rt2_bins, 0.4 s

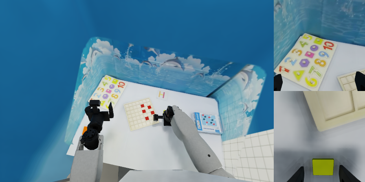R 411 -156 16, -2 -1 -100, 100 -7 -2, 43. L 438 249 294, 92 0 -39, 0 -100 -1, 89. Base. Head 0 60. Camera 162 59 913, 50 0 -87, -2 -100 -1

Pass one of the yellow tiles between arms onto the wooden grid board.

0 128 128 125 128 128 127 132 128 128 128 128 128 128 3 128 128 128 128 128
